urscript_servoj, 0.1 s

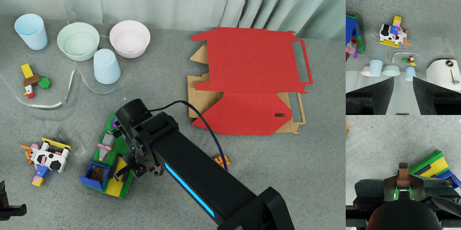R joints 34 130 99 -51 0 -2, 381 3 87, 8 8 -99, -59 80 1, 22. L joints 13 58 32 -18 10 8, 297 291 210, 70 -1 -71, 1 100 -1, 30. Camera 168 6 853, 40 -9 -91, -2 -100 8
servoj([0.5885, 2.2648, 1.7301, -0.8908, 0.0005, -0.0406]) # right
rq_move(189) # right
servoj([0.2228, 1.0135, 0.5616, -0.3149, 0.1759, 0.1473]) # left
rq_move(164) # left

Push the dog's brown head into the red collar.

servoj([0.5583, 2.3509, 1.8097, -0.8422, 0.0441, 0.1600]) # right
rq_move(225) # right
rq_move(160) # left
